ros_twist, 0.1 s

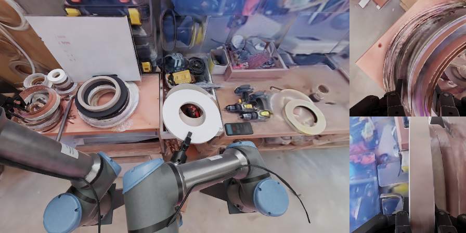R 295 -114 82, 88 -47 -8, -1 16 -99, 25. L 438 746 141, 0 0 -100, 73 -68 0, 38. Camera 72 1 808, 42 -5 -91, -6 -100 3

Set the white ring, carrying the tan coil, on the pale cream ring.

right_twist: {linear: {x: 0.000, y: -0.001, z: 0.004}, angular: {x: 0.05, y: -0.02, z: -0.01}}
right_gripper: {position: 0.056}
left_twist: {linear: {x: 0.000, y: 0.000, z: 0.000}, angular: {x: 0.00, y: 0.00, z: 0.00}}
left_gripper: {position: 0.000}
